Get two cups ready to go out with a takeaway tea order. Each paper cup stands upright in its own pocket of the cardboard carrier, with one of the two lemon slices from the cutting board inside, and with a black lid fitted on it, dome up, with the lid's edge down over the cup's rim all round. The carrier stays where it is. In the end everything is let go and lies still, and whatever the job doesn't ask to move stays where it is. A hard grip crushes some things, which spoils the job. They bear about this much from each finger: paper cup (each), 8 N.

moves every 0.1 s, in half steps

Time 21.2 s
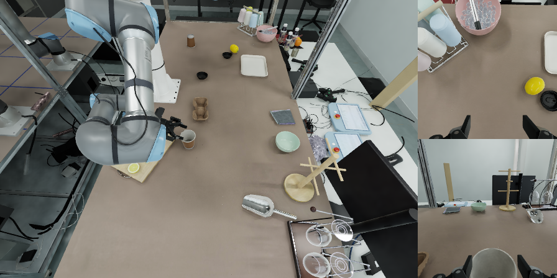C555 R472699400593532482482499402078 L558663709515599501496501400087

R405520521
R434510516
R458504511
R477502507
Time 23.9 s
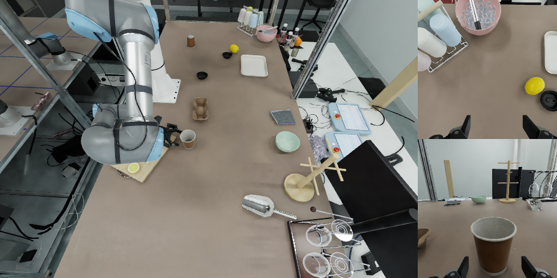C555 R467716402594531483482500402088 L558663709515599501496501400087

hold
hold
hold
R510500499
R519500496
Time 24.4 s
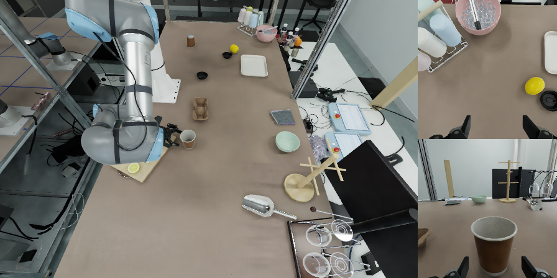C555 R468716402594531483482500402088 L558663709515599501496501400087

R527500495
R529498493
R529498491
R529498491
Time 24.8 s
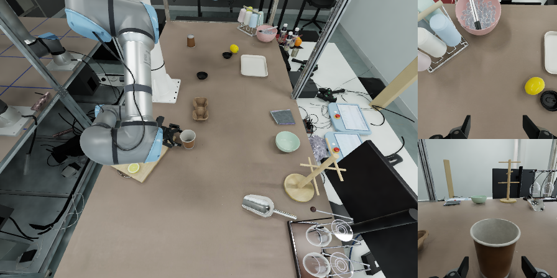C555 R471716402593531483482501402088 L558663709515599501496501400087

R527498491
R527500493
R525500493
R523500493
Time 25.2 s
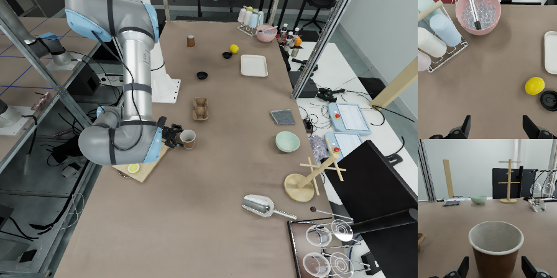C555 R474716401593531483482501402088 L558663709515599501496501400087

R521498492
R519498494
R517498494
R515500494
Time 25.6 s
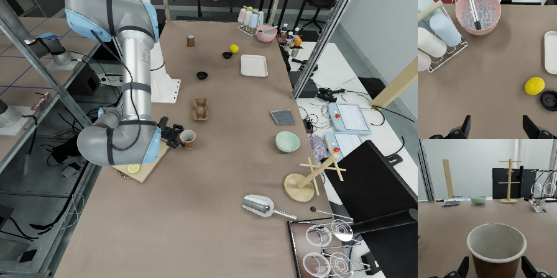C555 R476716401593531483482501402088 L558663709515599501496501400087

R513500495
R511500495
R511500495
R511498495
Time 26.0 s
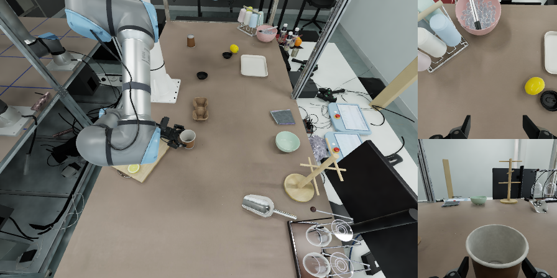C555 R478716400593531483482501402088 L558663709515599501496501400087

R509498495
R509498495
R509500495
R509500495
